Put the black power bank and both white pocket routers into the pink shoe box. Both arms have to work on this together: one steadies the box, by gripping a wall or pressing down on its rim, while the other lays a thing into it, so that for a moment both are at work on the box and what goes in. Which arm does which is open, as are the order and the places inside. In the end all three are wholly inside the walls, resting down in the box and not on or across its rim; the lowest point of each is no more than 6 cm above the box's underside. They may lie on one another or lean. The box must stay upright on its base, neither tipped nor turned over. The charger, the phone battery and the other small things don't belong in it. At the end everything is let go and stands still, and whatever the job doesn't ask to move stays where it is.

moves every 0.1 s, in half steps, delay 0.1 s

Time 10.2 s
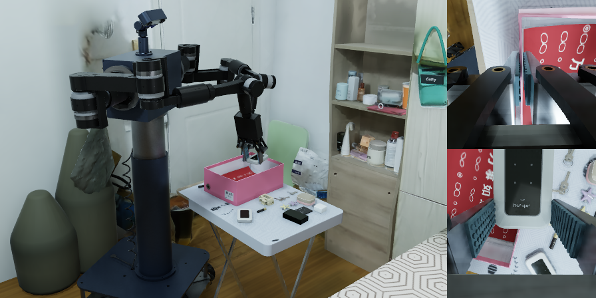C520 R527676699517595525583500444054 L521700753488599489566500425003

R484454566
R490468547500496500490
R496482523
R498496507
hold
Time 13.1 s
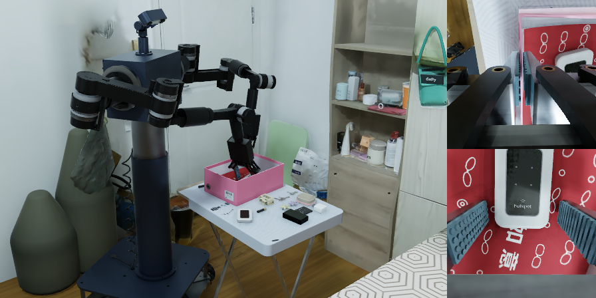C520 R522713721517595525583499444070 L521700753488599489566500425003

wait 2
R499472498
R500444494
R498424473496492500500
R498412449490486502500
R496422429488482502500
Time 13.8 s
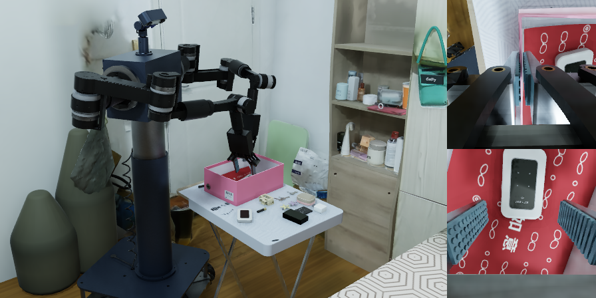C520 R521698716515596523586499449070 L521700753488599489566500425003

R496432416486478503500
R497436407484478504500
R496438410485478501500
R496440412485478501505
R496440412486478503505
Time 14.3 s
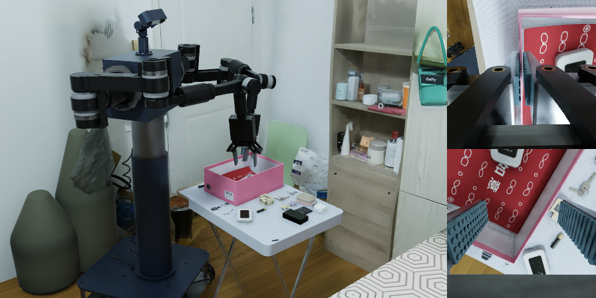C520 R520682692509599511596495471071 L521700753488599489566500425003

R496452433490484502505
R498466449492490501500
R499484475496496501500
R500496494
hold
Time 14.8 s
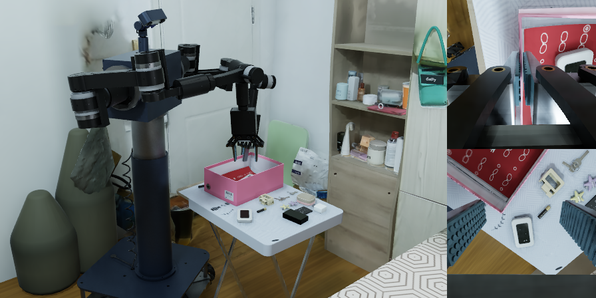C520 R519674681507600506598495480073 L521700753488599489566500425003

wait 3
R505520485500498500500
R511576449497492503500
R508640407494486507500
R493674385492482507500
R474666392492482507500
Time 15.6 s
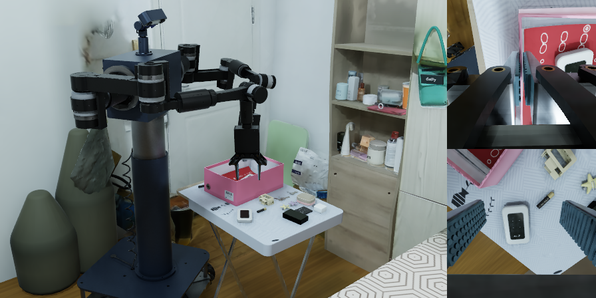C520 R521699664503600502599497490073 L521700753488599489566500425003

R472618425494490507500
R485546471
R496508495
hold
hold
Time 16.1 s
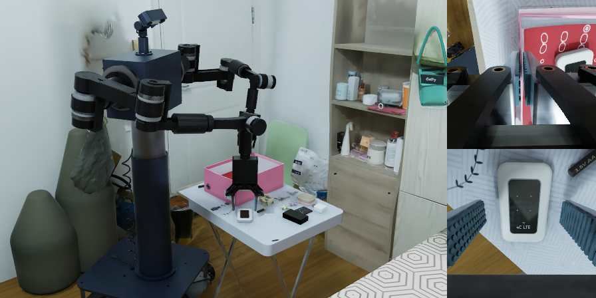C520 R517714655500600500600500495073 L521700753488599489566500425003

hold
R502510499
R503518497
R501522497
R500522500
R498518501
R498516501
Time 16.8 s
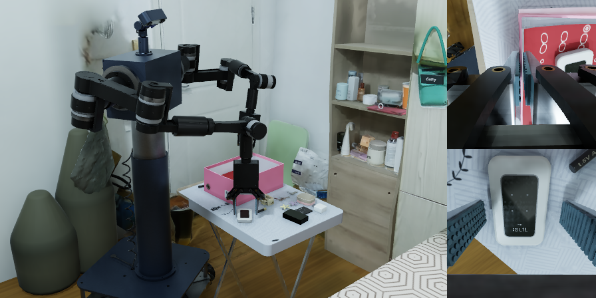C520 R518718654501600500600499495073 L521700753488599489566500425003

R500508500501500502460
R500502500501500502460
R501500502500500500460
R501500502500500500460
R500500500500500500460
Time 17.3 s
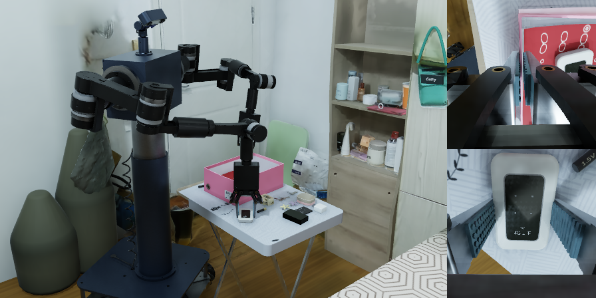C520 R518719654500600500600500495054 L521700753488599489566500425003

R500500500500500500460
R500474500
R500448500
R500422500
R502404499
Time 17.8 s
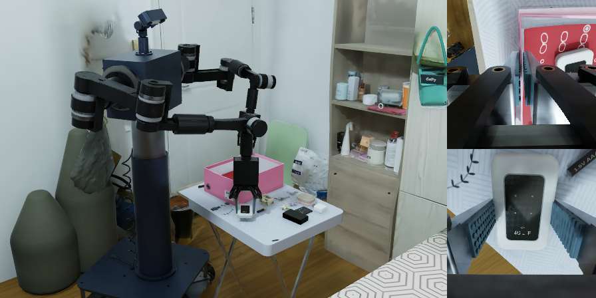C520 R517710655500600501600500495054 L521700753488599489566500425003

R500402517499506498490
R496406534500512500490
R490418557500520500490
R487434573500526500490
R486440580500526500490
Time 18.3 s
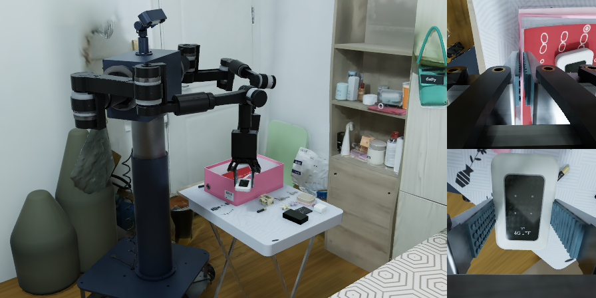C520 R515688666500600501598500479054 L521700753488599489566500425003

R483442585500528500490
R483440585500528500490
R484442583500526500490
R484444581499526498490
R484444581499526498490
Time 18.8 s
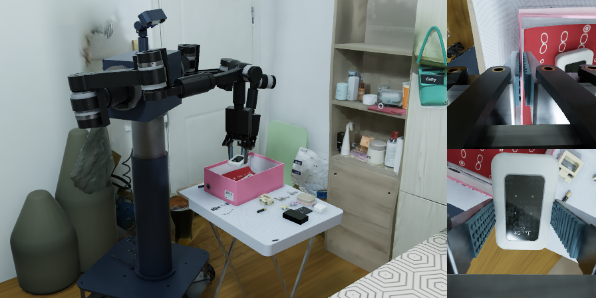C520 R511672688500600501588500453054 L521700753488599489566500425003

R489458562500520500490
R491470544500512500490
R493484522
R500496504
hold
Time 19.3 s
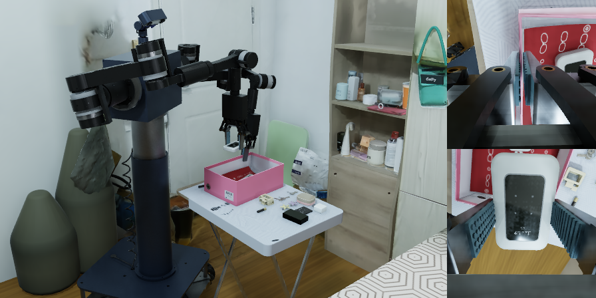C520 R508665698500600501582500443054 L521700753488599489566500425003

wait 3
R503522503500504500490
R510576509500514500490
R510638520498522501490
R499674530498524501490
R483678541501524502490
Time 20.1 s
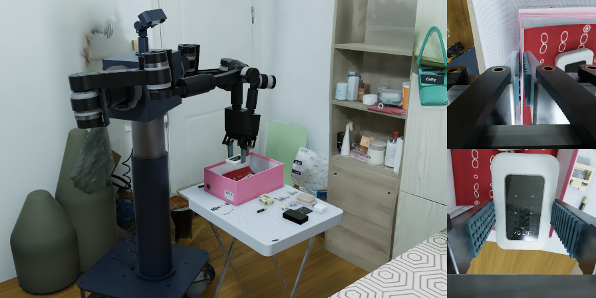C520 R511690701501600499573499432054 L521700753488599489566500425003

R471650541503518501490
R473596531502510499490
R486538514
R497506503
hold
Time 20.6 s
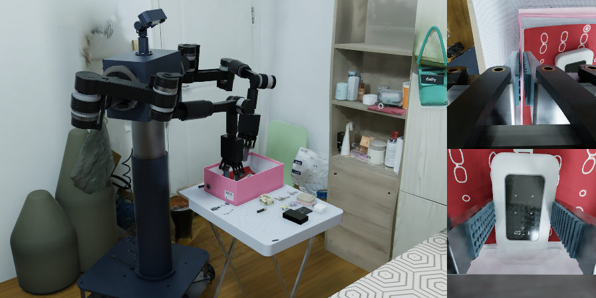C520 R506711707500600500566500425054 L521700753488599489566500425003

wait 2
R500508500
R501516502499500503490
R499514503
R500510500
R500508500
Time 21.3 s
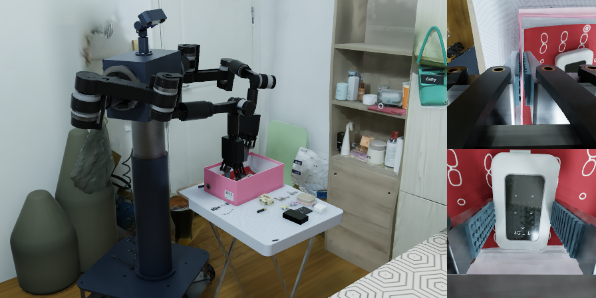C520 R507713707500600500566500425054 L521700753488599489566500425003

R500506500
R500502500500500500519
R500500500500500500519
R500500500500500500518
R498500501500500500509
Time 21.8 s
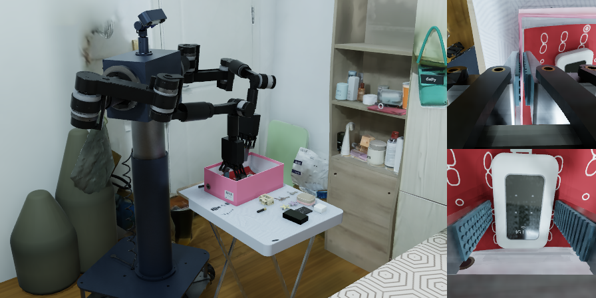C520 R507714707500600500566500425070 L521700753488599489566500425003

hold
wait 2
R504474499499504498500
R505450496499508498500
R510438492500518494500
R514434486498530488500
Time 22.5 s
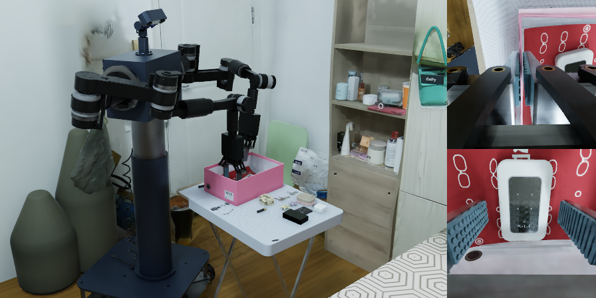C520 R507706707502600500560499420070 L521700753488599489566500425003

R519436482498532488500
R521434481498534488500
R519436482498534488500
R517440483499532487500
R517442483498532488500
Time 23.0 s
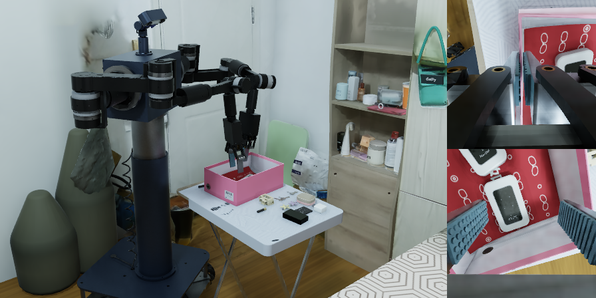C520 R512689702512599496529492405070 L521700753488599489566500425003

R519442482498532488500
R513456489498524490500
R508470493498514494500
R505486496499506498500
R502496499
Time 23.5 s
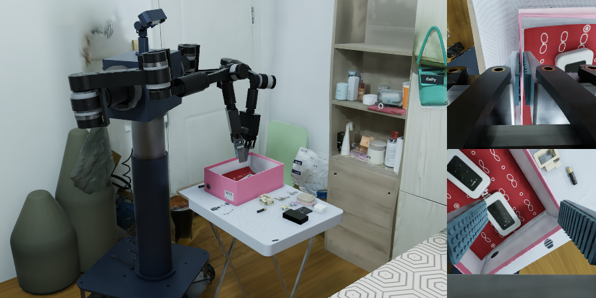C520 R515680699518598491510489401070 L521700753488599489566500425003

hold
hold
R518506495503508497500
R566524477506528487500
R619548446509550478500
R646572412509564473500
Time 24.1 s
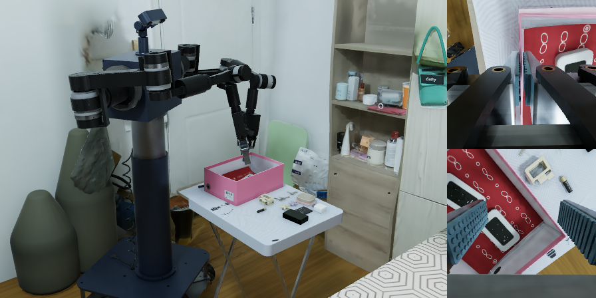C520 R529684693525596491488494401070 L521700753488599489566500425003

R647590380508570469500
R629598355506568470500
R596596357501558474500
R560584377499544479500
R529552423498524488500
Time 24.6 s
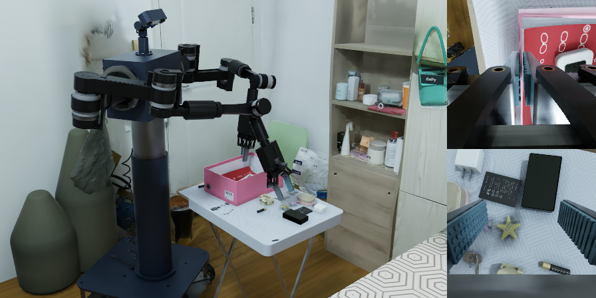C520 R560707658541588475435508424070 L521700753488599489566500425003

R508522469499508496500
R502506493
hold
hold
hold
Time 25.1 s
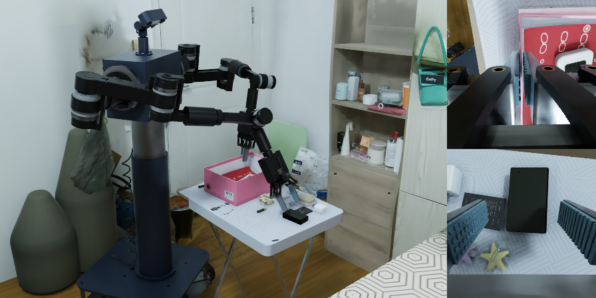C520 R562710655541587473433509427070 L521700753488599489566500425003

hold
R499510496
R499522492
R500518494
R499516498
R499522498
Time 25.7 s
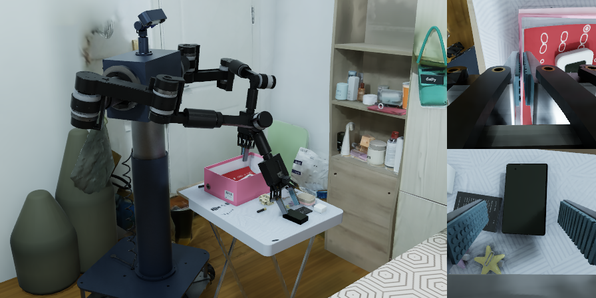C520 R562714654541587473433509427070 L521700753488599489566500425003

R498522501
R498518501
R501508502500500500460
R500502500500500500460
R500500500500500500460
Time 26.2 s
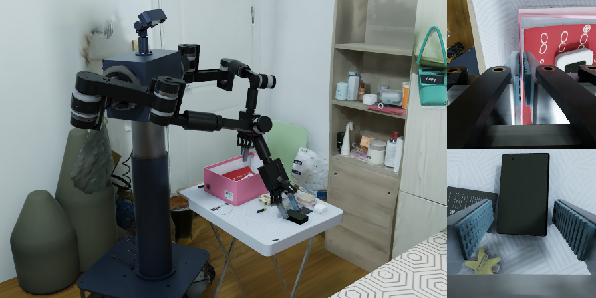C520 R561717654541587473433509427050 L521700753488599489566500425003

R500500500500500500460
R500500500500500500460
R499500498500500500460
R503476501500496500490
R506450500501494502490
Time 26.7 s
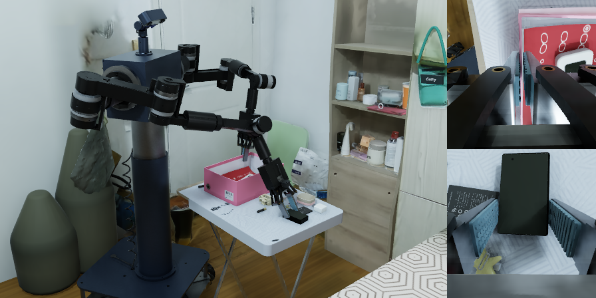C520 R561716655541587474434509426050 L521700753488599489566500425003

R494438519501480502490
R479438546501468502490
R469442553501464502490
R466448558501464502490
R465450560501466502490
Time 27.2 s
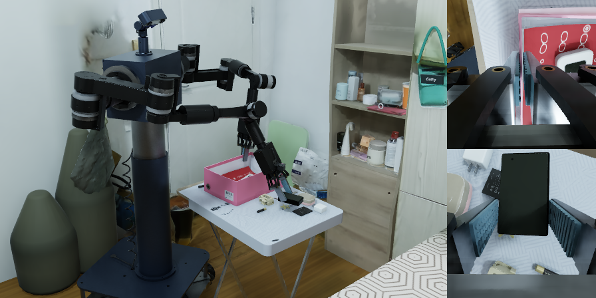C520 R555701667545588487457508410050 L521700753488599489566500425003

R466448562501466502490
R464448563501464502490
R463448565501464502490
R464448563501466502490
R464448563501466502490
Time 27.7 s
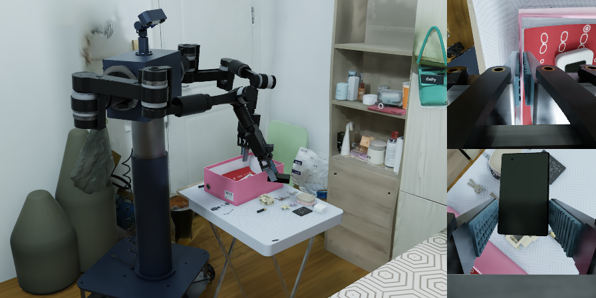C520 R545687684545589502489508401050 L521700753488599489566500425003

R464446563501464504490
R464448563501464504490
R465448565503466501490
R464450563503466501490
R472460549501474502490
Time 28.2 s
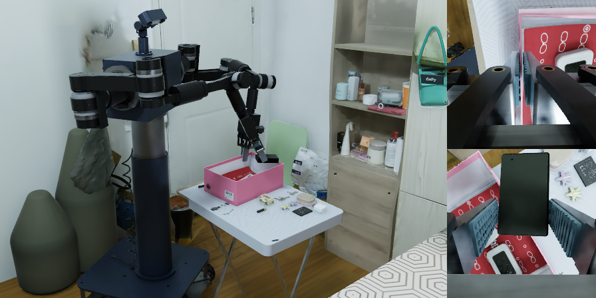C520 R535674701539590518523509403050 L521700753488599489566500425003

R481472535501482502490
R489486517500490500490
R497496503
hold
hold
